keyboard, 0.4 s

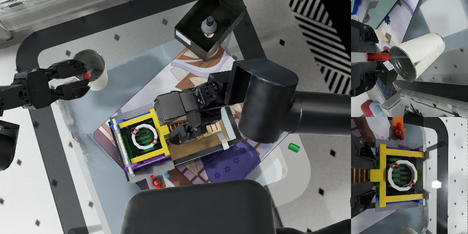R -12 989 189, -47 87 -16, -33 0 94, 22. L -221 994 314, 64 65 42, -16 -42 89, 15. Camera 1174, 0 98 21, 100 0 0

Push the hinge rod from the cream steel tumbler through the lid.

R> x22 L> r9 w1 x15
